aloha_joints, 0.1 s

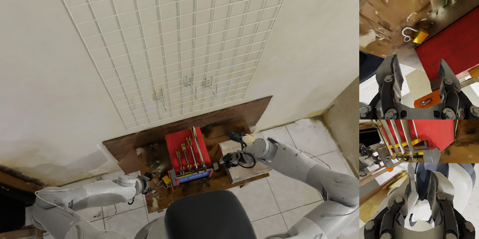R joints 7 -35 -41 -99 54 11 38, 381 -152 253, 2 59 -80, -5 -80 -60, 26. L joints 35 -36 23 -101 -101 7 16, 318 188 118, 29 -38 -88, 91 -17 37, 62. Camera 54 43 1481, 41 1 -91, 0 -100 -1
[0.605, -0.634, 0.410, -1.771, -1.769, 0.120, 0.287, 0.49, 0.131, -0.604, -0.717, -1.722, 0.942, 0.192, 0.660, 0.21]

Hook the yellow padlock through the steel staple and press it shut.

[0.681, -0.676, 0.334, -1.711, -1.906, 0.091, 0.325, 0.49, 0.131, -0.604, -0.717, -1.722, 0.942, 0.192, 0.660, 0.20]
